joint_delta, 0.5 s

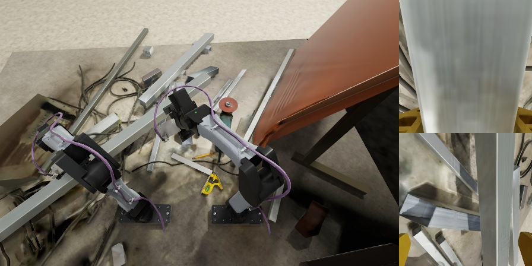R joints 37 85 72 -39 -3 -92, 309 67 208, 45 41 -79, 61 51 61, 91. L joints 55 98 70 -63 -2 -77, 168 428 96, -2 1 -100, 74 67 -1, 49. Camera -165 -28 907, 52 0 -85, 1 -100 1

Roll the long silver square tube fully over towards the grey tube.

R500500500500500500499 L501518464548493499463
